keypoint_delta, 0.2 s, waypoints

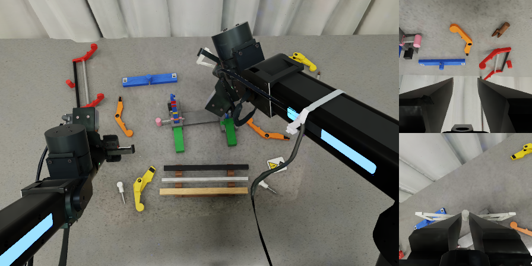R 75 534 381, -4 74 67, 88 35 -33, 10. L -224 609 231, -4 73 69, -100 0 -7, 30. Camera 761, 0 93 38, 100 0 0

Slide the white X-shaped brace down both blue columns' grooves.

R484489490504507492489495504 L500500500504500500495500500
